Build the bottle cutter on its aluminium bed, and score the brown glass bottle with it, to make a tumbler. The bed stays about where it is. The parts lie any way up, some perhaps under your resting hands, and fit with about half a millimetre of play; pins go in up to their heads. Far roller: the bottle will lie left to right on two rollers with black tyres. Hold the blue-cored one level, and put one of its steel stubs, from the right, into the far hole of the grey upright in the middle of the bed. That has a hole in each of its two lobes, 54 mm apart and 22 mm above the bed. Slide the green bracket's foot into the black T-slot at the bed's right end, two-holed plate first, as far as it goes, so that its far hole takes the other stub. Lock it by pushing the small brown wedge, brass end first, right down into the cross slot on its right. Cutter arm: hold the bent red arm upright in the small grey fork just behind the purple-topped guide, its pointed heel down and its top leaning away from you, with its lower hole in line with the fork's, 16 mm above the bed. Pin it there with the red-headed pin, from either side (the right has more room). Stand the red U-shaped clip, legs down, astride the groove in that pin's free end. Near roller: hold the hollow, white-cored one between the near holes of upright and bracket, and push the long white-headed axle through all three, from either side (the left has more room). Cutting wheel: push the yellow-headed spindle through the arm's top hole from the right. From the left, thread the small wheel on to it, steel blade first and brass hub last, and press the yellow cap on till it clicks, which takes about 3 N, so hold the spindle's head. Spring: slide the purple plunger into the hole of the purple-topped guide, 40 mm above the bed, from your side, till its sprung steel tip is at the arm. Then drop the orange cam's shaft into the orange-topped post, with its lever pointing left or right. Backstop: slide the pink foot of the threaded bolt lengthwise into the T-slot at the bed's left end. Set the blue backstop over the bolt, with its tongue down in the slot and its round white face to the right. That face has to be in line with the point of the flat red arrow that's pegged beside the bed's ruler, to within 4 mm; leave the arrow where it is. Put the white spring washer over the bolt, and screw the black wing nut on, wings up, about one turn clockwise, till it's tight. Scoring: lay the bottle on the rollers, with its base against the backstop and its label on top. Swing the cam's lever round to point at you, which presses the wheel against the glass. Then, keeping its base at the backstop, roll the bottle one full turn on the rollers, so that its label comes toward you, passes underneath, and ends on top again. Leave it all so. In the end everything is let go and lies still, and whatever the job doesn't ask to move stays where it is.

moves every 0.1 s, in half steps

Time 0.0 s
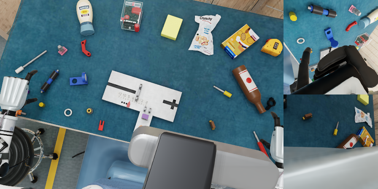C579 R615731265468578554518449584096e614665182 L405738303555576535511452587096e379668229

R497480495
R494462489
R476500464499516513460
R459548441495534526460
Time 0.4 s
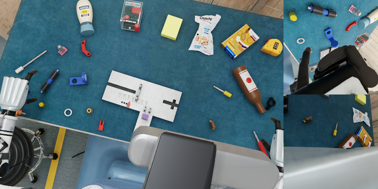C579 R612729260469577556526450583065e613665179 L405738303555576535511452587096e379668229

R449574435493548542460
R451568443494552548474
R454562449494554548486
R457560452494556546500
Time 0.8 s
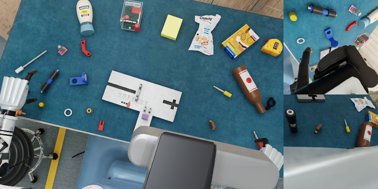C579 R604743248469571563566469568028e607682170 L405738303555576535511452587096e379668229

R457562452496556546500
R455564450496556548500
R459570452495550542500
R462574457495544536500
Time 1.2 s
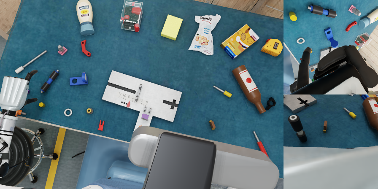C579 R596757238473565571592495539028e596698165 L405738303555576535511452587096e379668229

R478568474498524519500
R490558490499508506500
R500534498
R500514498
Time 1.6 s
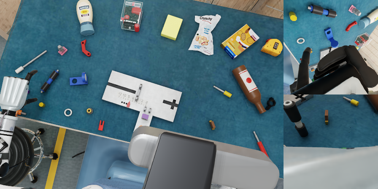C579 R594766236475564572594501533028e590703164 L405738303555576535511452587096e379668229

hold
hold
hold
R500512500
R500522500
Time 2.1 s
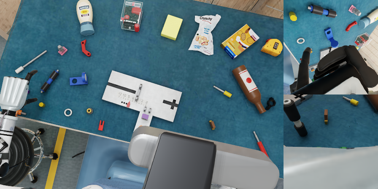C579 R594767236475564573595500533028e590703165 L405738303555576535511452587096e379668229

R500526500
R500522500
R500514502
R500512502
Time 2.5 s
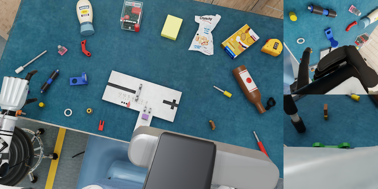C579 R594771236475564572595500533028e589705165 L405738303555576535511452587096e379668229

R498512502
R498514500
R498516500
R500510500500500500474
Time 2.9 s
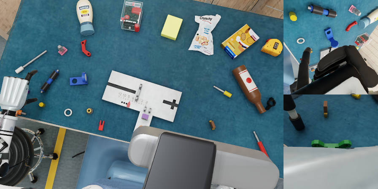C579 R594774236475564572595500533021e588705165 L405738303555576535511452587096e379668229

R500504502500500500474
R500500502500500500491
R500500502500500500491
R500500500500500500491
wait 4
R498472502
R498444502
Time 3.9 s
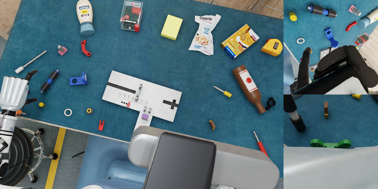C579 R594771236475565572594500533013e589704165 L405738303555576535511452587096e379668229

R496412509502494500491
R491396514502490500491
R488414521502484502491
R484442522502482502491
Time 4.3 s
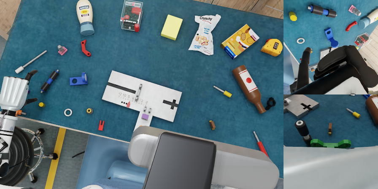C579 R592754239469564570591500540013e595698165 L405738303555576535511452587096e379668229

R489472523500478500491
R490488529500476500491
R485494552500472498491
R475492581500472500491
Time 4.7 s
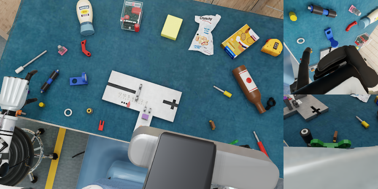C579 R588752248457564563583501556013e602693171 L405738303555576535511452587096e379668229

R452480619500470500491
R433470643502470500491
R415452647505468503491
R414446633503470503491
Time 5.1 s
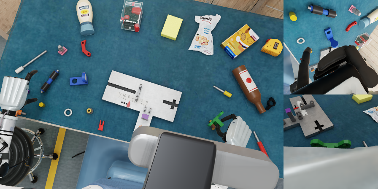C579 R576746273445565552570501572013e604694192 L405738303555576535511452587096e379668229

R418448602502470502491
R418456575504470501491
R433482533502472502491
R446500506500472500491
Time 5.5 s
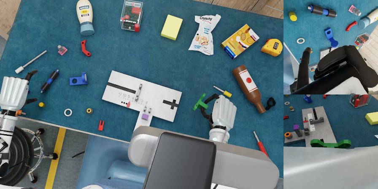C579 R560740285435564541553500585013e604692205 L405738303555576535511452587096e379668229

R463534490500474498491
R472554492500474500491
R484590499498478498491
R488606513499480496491
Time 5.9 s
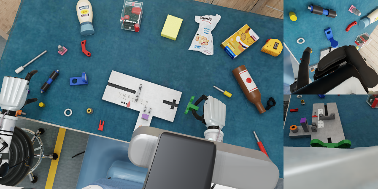C579 R554752286428563530539500592013e604691203 L405738303555576535511452587096e379668229

R487608515497482497491
R486600513497484497491
R488578511500492498491
R489562504
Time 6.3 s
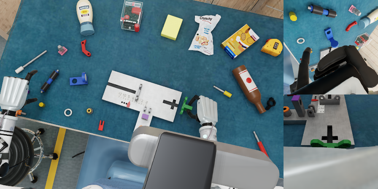C579 R552769288427564524532500595013e600697204 L405738303555576535511452587096e379668229

R484532503
R482510504
R487498505
R497498503
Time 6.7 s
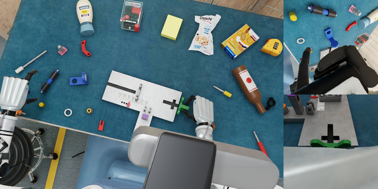C579 R550772289427564524531501595013e598700205 L405738303555576535511452587096e379668229

hold
hold
R500500500500496500491
R502500500498494498491
R502500500
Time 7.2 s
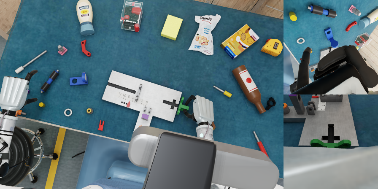C579 R550772289427564522529501596013e598699205 L405738303555576535511452587096e379668229

R498500500
R494500501
R492500502
R490500502
